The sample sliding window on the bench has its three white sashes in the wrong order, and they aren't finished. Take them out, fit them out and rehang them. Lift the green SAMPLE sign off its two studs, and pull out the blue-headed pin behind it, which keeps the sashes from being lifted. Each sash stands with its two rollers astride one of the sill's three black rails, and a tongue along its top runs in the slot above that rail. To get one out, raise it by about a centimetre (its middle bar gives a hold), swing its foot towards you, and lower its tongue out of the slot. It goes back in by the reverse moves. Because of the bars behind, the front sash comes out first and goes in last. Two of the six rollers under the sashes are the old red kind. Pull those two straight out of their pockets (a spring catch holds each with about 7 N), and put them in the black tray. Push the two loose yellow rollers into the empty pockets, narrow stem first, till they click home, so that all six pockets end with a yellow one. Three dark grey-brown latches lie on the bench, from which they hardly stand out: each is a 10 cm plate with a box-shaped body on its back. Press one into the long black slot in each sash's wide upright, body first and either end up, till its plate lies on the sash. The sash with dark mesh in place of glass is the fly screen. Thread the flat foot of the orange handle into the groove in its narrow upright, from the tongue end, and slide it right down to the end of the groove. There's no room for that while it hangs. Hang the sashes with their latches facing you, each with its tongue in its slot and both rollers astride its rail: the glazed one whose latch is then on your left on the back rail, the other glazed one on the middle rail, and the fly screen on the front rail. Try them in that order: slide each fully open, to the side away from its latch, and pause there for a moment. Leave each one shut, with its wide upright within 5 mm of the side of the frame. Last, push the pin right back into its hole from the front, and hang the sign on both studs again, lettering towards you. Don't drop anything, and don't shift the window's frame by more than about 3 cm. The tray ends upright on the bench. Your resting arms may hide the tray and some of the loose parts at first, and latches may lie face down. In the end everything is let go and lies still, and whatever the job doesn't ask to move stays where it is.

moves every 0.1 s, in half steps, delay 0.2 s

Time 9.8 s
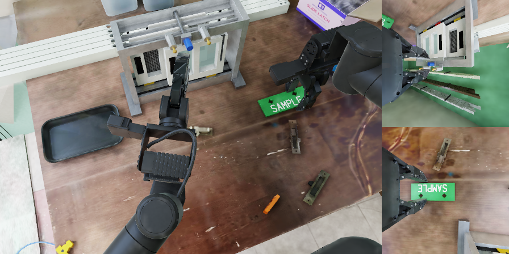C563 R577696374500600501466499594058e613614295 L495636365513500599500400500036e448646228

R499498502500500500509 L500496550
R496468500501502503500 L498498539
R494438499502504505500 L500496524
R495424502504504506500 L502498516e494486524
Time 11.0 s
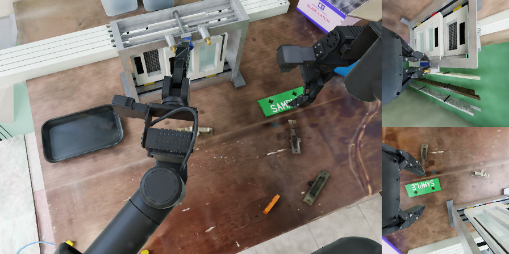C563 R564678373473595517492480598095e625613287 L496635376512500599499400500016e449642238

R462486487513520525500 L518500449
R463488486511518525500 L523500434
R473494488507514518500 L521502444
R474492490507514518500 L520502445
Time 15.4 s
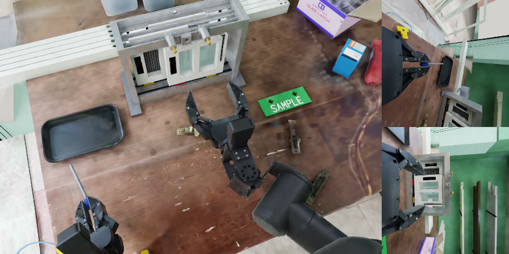C563 R511655363471500596596501529096e593652244 L437680293454546576583492555016e409621190

L492538494497498503490
Re517494521 L494530493498500504490
Re521492522 L496526494
L498522495497500501490
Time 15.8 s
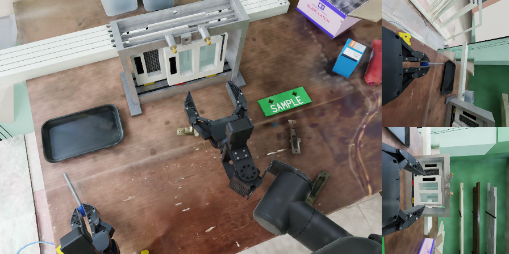C563 R510655363470500595595501530096e595652246 L433686291450546574582498557016e411623189

L500518496
L501510498e509508491
L501512498e509510489
L502514501
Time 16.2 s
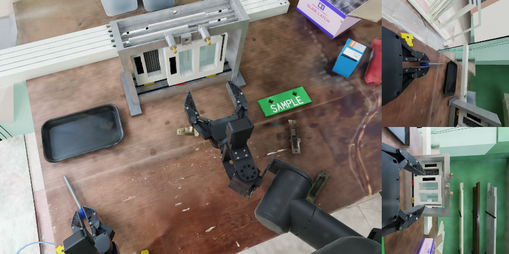C563 R510654363470499595595501530096e596651249 L432690290449546573582500557016e412624189

Re512494512 L503516499
Re510496511 L502508501
L501506498
L501506498
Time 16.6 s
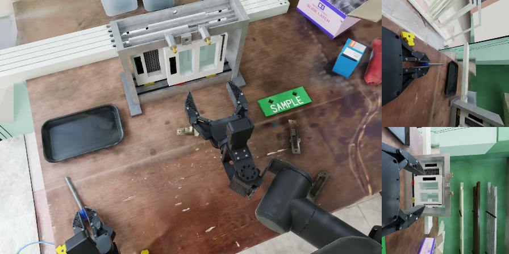C563 R510655363470500595595501530096e597651250 L432691291449545573582500557016e413626188

L503506499
L503506499
L502506496
L502506496
L502504496
L502504496
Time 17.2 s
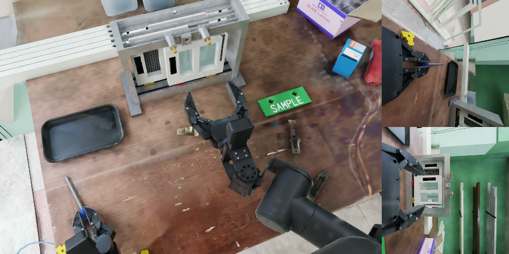C563 R510655363470500595595501530096e598651250 L432691291449545574582500557016e413626188

L502504496
L501504498
L501504498
L502504496
R491500529498500499460 L502504496
R483500558498498499460 L502504496
R486492546500500500460 L502504496
R488492547502500501460 L502504496
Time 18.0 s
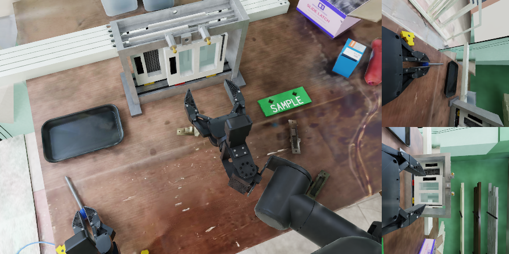C563 R509655366469501595595501531082e596651252 L432691291449545574582499557016e413626188

R482498555500500500475 L502504496
R488496547500500500484 L502504496
R487494540500500500495e486492537 L502504496
R487500538e485490539 L502504496
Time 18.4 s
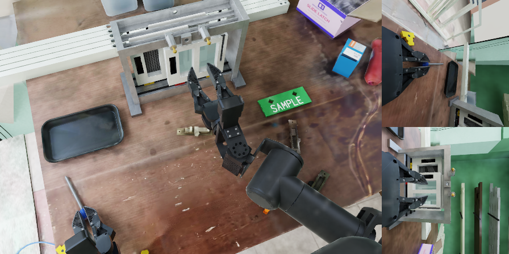C563 R506655376469501595595500531037e591650259 L432691291449545574582499557016e413626188

R487494538 L502504496
R488496532 L502504496
R490498517 L502504496
R492498514 L502504496
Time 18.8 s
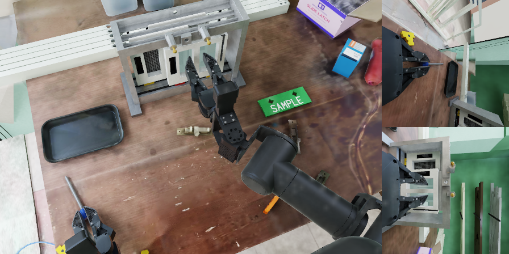C563 R504655383469501595595500531034e588649265 L432691291449545574582499557016e413626188

R493498515e499492522 L502504496
R494498513e501490522 L502504496
R497496507501500498466 L502504496
R497500501500500500466 L502504496
